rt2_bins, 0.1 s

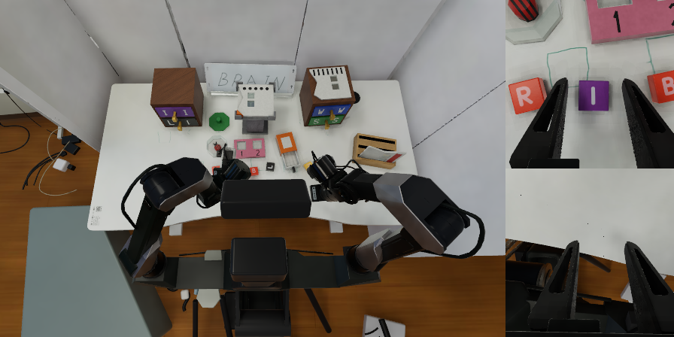R 192 -218 107, 19 2 -98, 7 -100 -1, 42. L 304 77 45, 65 -10 -75, -13 -99 2, 50. Camera -10 8 983, 32 0 -95, -2 -100 0

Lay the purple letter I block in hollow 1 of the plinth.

0 128 128 128 128 128 128 145 128 128 128 128 128 128 123
